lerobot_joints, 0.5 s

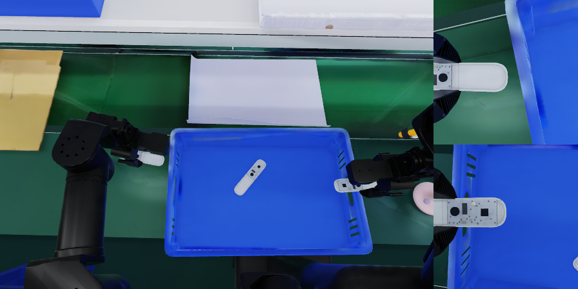R joints 68 -154 -91 -122 -115 89 -6, 273 -58 192, -1 0 -100, 100 10 -1, 33. L joints 56 87 54 -84 -4 -18 -81, 355 588 121, 2 0 -100, -99 16 -2, 33. Camera 132 339 869, 34 1 -94, 3 -100 0
{"right_j1.pos": 68.1, "right_j2.pos": -154.3, "right_j3.pos": -91.2, "right_j4.pos": -121.9, "right_j5.pos": -115.3, "right_j6.pos": 89.1, "right_j7.pos": -6.0, "right_grip.pos": 35, "left_j1.pos": 56.2, "left_j2.pos": 86.7, "left_j3.pos": 54.3, "left_j4.pos": -83.8, "left_j5.pos": -4.4, "left_j6.pos": -18.4, "left_j7.pos": -80.9, "left_grip.pos": 35}

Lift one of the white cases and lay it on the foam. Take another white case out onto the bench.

{"right_j1.pos": 59.1, "right_j2.pos": -141.7, "right_j3.pos": -87.7, "right_j4.pos": -144.8, "right_j5.pos": -66.9, "right_j6.pos": 77.9, "right_j7.pos": 47.0, "right_grip.pos": 24, "left_j1.pos": 67.7, "left_j2.pos": 96.2, "left_j3.pos": 43.2, "left_j4.pos": -74.5, "left_j5.pos": -0.1, "left_j6.pos": -18.0, "left_j7.pos": -60.4, "left_grip.pos": 27}
